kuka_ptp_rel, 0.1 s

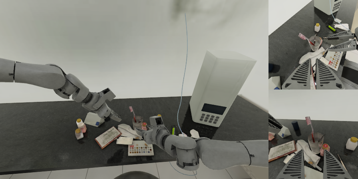R joints -21 -64 -97 -137 75 -1 -52, 343 -18 107, 74 38 -56, 39 -92 -10, 65. L joints -51 68 140 -122 -81 31 -9, 358 125 172, 31 -48 -82, -84 -54 0, 15. Base. Camera -116 26 650, 86 1 -50, 2 -100 1

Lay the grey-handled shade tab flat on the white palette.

R: PTP_REL {A1 0.50, A2 1.73, A3 2.44, A4 -0.35, A5 6.68, A6 -3.05, A7 -3.51}
R: GRIP(74.3)
L: GRIP(15.0)
